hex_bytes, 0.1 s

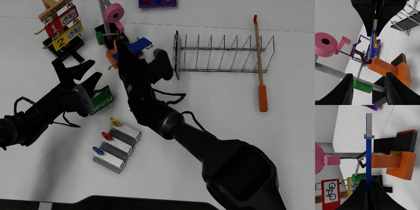R -78 763 469, -24 47 85, 28 87 -40, 5. L -164 767 431, 60 16 78, 32 85 -42, 34. Camera 954, 0 92 40, 100 0 0

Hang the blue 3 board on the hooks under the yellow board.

8087FF8067FD7FE811FFF82480780C7FA7FB826AA5
